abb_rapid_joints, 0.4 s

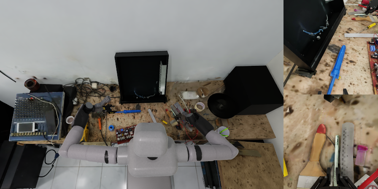R joints 3 69 -32 -110 61 44 -2, 386 -271 24, 41 24 -88, 49 -87 0, 10. L joints -36 76 54 -87 -42 9 -56, 432 301 130, 28 -64 -72, -91 -41 0, 49. Camera -112 46 1345, 49 0 -87, -2 -100 -2
T_ROB_R: MoveAbsJ [3.3,69.3,-32.1,-109.8,61.4,43.5,-2.5], vmax, fine, tool0;
T_ROB_R: g_MoveTo 10.2;
T_ROB_L: MoveAbsJ [-36.3,76.1,53.9,-87.3,-41.7,9.2,-55.8], vmax, fine, tool0;
T_ROB_L: g_MoveTo 49.2;

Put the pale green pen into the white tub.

T_ROB_R: MoveAbsJ [4.1,68.8,-32.3,-109.2,60.8,44.3,-2.2], vmax, fine, tool0;
T_ROB_R: g_MoveTo 16.0;
T_ROB_L: g_MoveTo 49.9;
